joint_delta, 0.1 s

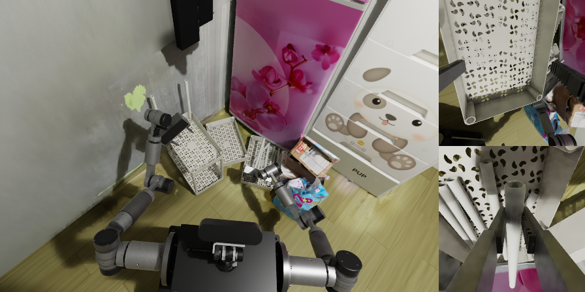R joints 147 -90 -137 -43 24 66 -131, 580 -160 93, 46 3 -89, 23 96 15, 15. L joints -148 -104 94 -79 -12 117 -61, 581 238 421, 27 -32 -91, 58 -70 42, 91. Camera -90 32 1486, 52 2 -86, 8 -100 3

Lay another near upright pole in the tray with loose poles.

R495495495523499471498485 L501500503498499498499501
